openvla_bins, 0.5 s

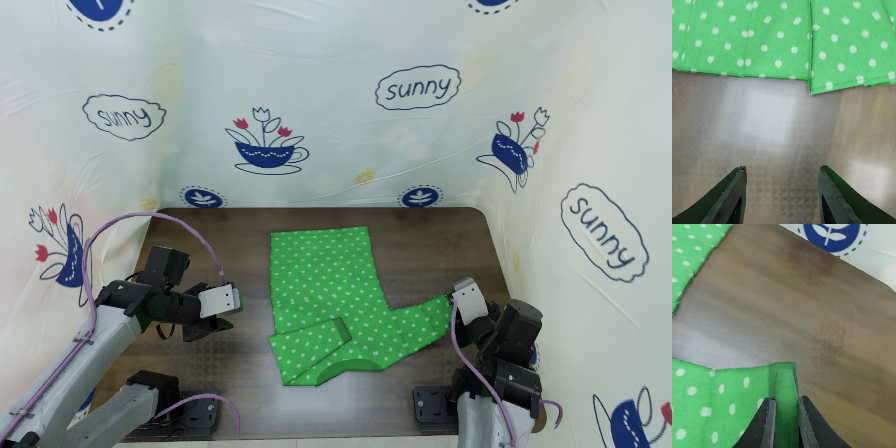R 271 174 786, -15 -35 93, 89 -45 -3, 11. L -238 201 767, 48 34 81, 28 81 -51, 38. Camera 880, 3 -56 -83

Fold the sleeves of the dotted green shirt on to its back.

88 117 94 145 160 71 0 128 128 128 128 128 128 108
